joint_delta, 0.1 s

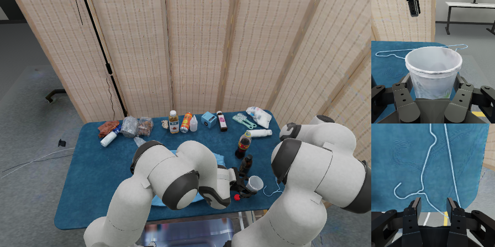R joints 9 5 -49 -136 0 131 -85, 351 -560 166, -14 3 -99, 0 -100 -3, 40. L joints -45 30 -10 -125 -134 135 118, 293 -336 98, -1 -93 -38, -100 -1 3, 61. Camera -107 28 1098, 65 -3 -76, -6 -100 -1

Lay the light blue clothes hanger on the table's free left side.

R416617531542636519252501 L497552505535475487536460
